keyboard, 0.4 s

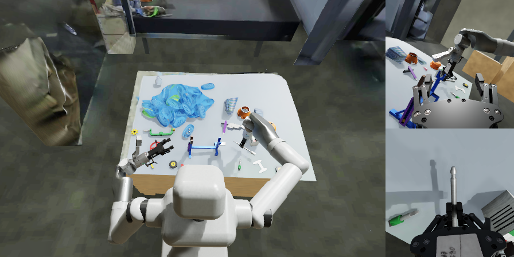R 332 1193 585, 1 100 -3, 62 1 79, 7. L -121 992 497, 87 -23 44, 29 -48 -83, 70. Camera 1243, 1 86 51, 100 -1 0

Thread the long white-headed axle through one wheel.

R> a16 r43 s4 i3 e6 j14 x7
